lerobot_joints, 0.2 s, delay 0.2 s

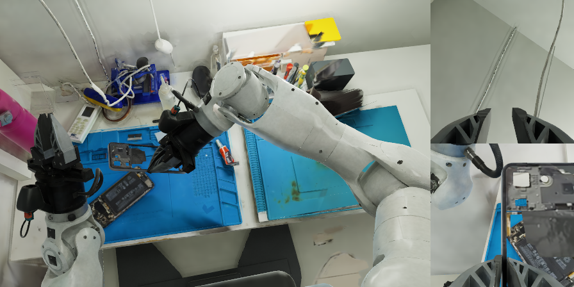R joints -45 -58 30 -91 36 38 61, 320 82 170, -32 79 -52, 92 12 -37, 4. L joints 117 -77 -93 -112 -52 -38 -32, 378 228 338, 74 -10 66, -41 -85 34, 17. Camera 99 -12 834, 36 -6 -93, -16 -99 0
{"right_j1.pos": -44.8, "right_j2.pos": -57.9, "right_j3.pos": 30.4, "right_j4.pos": -91.4, "right_j5.pos": 35.9, "right_j6.pos": 37.9, "right_j7.pos": 61.2, "right_grip.pos": 5, "left_j1.pos": 117.5, "left_j2.pos": -77.4, "left_j3.pos": -93.0, "left_j4.pos": -112.4, "left_j5.pos": -51.6, "left_j6.pos": -37.6, "left_j7.pos": -31.7, "left_grip.pos": 21}

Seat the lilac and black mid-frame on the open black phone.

{"right_j1.pos": -40.6, "right_j2.pos": -62.6, "right_j3.pos": 25.5, "right_j4.pos": -87.9, "right_j5.pos": 30.5, "right_j6.pos": 36.0, "right_j7.pos": 62.8, "right_grip.pos": 0, "left_j1.pos": 119.5, "left_j2.pos": -78.2, "left_j3.pos": -95.1, "left_j4.pos": -113.2, "left_j5.pos": -50.4, "left_j6.pos": -37.3, "left_j7.pos": -31.0, "left_grip.pos": 22}
